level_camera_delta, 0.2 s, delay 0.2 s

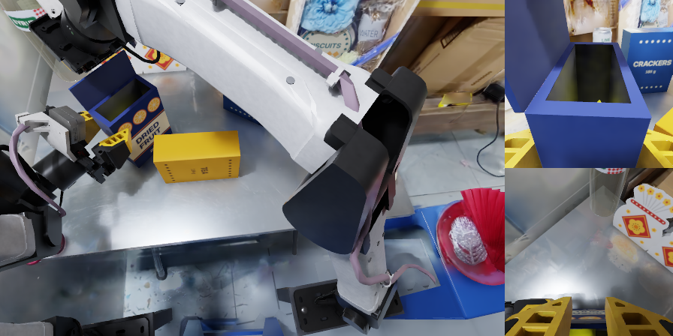R -227 302 324, -56 72 41, 59 0 81, 21. L -215 423 265, 54 8 84, 84 0 -54, 49. Camera 551, 8 91 41, 100 -9 0

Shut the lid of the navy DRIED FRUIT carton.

R497526501500498500499 L500500500500500500490
